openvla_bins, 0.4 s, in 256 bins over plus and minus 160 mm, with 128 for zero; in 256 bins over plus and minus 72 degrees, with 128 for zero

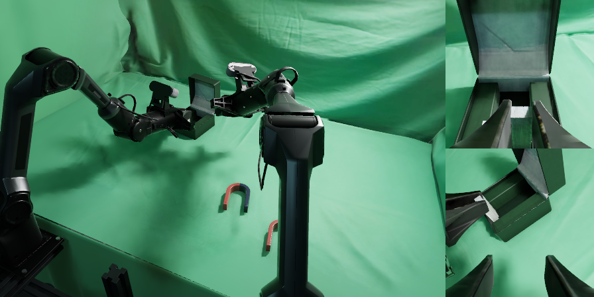R 11 -100 1021, -49 16 86, 87 1 50, 39. L -111 -103 1104, 54 -25 80, 82 35 -45, 15. Camera 655, 1 -80 -60

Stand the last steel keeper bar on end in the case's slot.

128 128 128 128 128 128 101 130 137 133 129 130 129 0
